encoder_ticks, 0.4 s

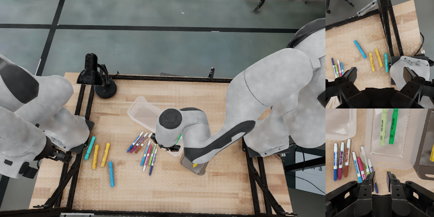R joints 0 8 1 -142 1 152 78, -79 14 143, -2 3 -100, -41 -91 -2, 22. L joints -18 -81 -21 -167 -21 87 22, -173 383 351, -1 0 -100, 28 96 0, 85. Camera -305 37 1043, 42 -1 -91, 2 -100 2
2051,2144,2055,432,2062,3779,2930,22,1840,1129,1812,146,1814,3041,2301,85

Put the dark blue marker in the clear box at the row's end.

2099,2332,2088,627,2018,3753,2908,22,1840,1129,1812,146,1814,3041,2301,85
